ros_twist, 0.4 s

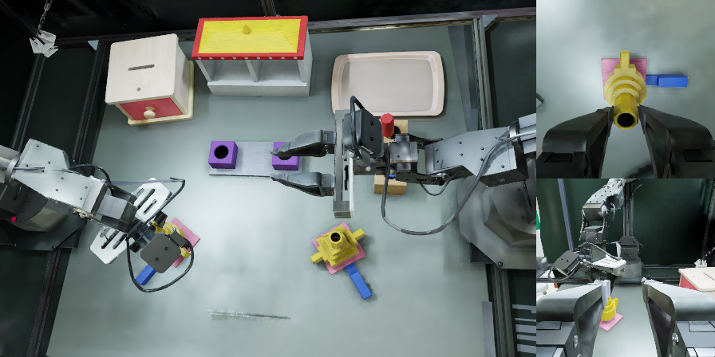R -6 -78 260, -1 100 0, 100 1 -1, 28. L -71 172 103, 0 1 -100, -81 59 1, 24. Camera -241 -192 854, 33 20 -92, 7 -98 -18

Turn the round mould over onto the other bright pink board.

right_twist: {linear: {x: 0.000, y: 0.000, z: 0.000}, angular: {x: 0.00, y: 0.00, z: 0.00}}
right_gripper: {position: 0.029}
left_twist: {linear: {x: -0.001, y: -0.002, z: -0.025}, angular: {x: 0.00, y: 0.00, z: 0.00}}
left_gripper: {position: 0.012}
